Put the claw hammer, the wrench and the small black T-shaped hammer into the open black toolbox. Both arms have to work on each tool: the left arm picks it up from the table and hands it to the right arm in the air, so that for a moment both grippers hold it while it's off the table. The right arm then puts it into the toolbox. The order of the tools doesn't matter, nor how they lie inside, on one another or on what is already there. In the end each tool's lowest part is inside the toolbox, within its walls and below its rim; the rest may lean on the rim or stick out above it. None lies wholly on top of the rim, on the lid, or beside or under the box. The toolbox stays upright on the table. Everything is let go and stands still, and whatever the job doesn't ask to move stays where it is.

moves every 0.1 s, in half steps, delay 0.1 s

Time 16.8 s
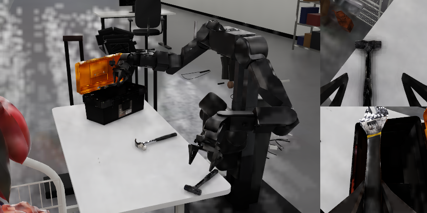C520 R438661772468576444424514563023e521636837 L540689585463579451419498558089e630647614

R499498497 L509504493
L505504498
L505502498
hold
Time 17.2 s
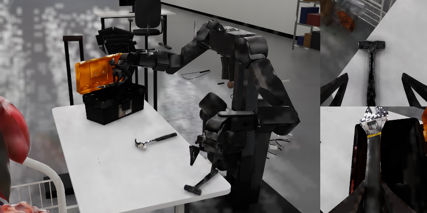C520 R438661772467576444424514563023e521636837 L541690584464579450418499558089e631646614

hold
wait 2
R499522504506500494490 L498508493498500499460
R497544508513498488490 L495516485498500499460
R492574510522496480490 L492530480500500500473
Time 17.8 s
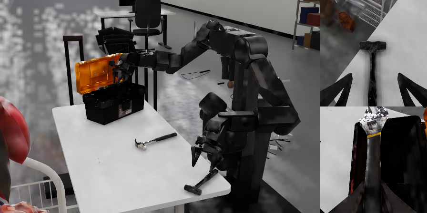C520 R438664773471579446424515563023e519636835 L541691582465579449419501558054e631646613

R491594507527496478490 L487538478501500503494
R494604498525496477490 L486548485
R501610485523494476490 L484550490
R501592485518496479490e462502457 L475546504507498505500
